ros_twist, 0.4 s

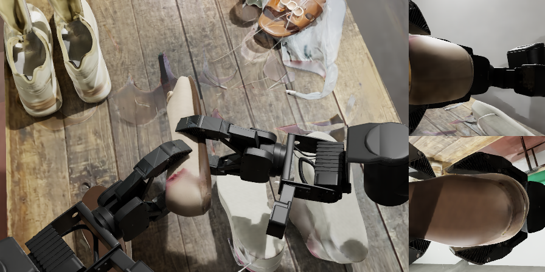R 463 65 244, 44 90 -4, 24 -8 97, 74. L 416 53 256, 47 -87 -15, -25 3 -97, 94. Camera 154 94 964, 39 -9 -92, -23 -97 0

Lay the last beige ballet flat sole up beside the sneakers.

right_twist: {linear: {x: 0.002, y: -0.001, z: 0.000}, angular: {x: 0.00, y: 0.00, z: 0.00}}
right_gripper: {position: 0.033}
left_twist: {linear: {x: -0.055, y: 0.106, z: 0.018}, angular: {x: 0.00, y: 0.00, z: 0.00}}
left_gripper: {position: 0.108}
